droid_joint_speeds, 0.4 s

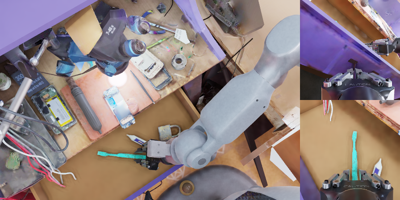R joints 11 68 -91 109 96 -14 41, 333 105 -89, 31 44 -84, 79 -61 -2, 24. L joints 118 -62 -22 -115 -55 -5 11, 212 139 -78, 78 -42 -46, -1 -74 67, 6. Camera 226 121 1025, 21 -14 -97, -55 -83 0

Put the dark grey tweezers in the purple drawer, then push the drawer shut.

[0.00, 0.01, 0.00, 0.00, 0.00, 0.00, 0.02, 0.72, 0.00, 0.00, 0.00, 0.00, 0.00, 0.00, 0.00, 1.00]
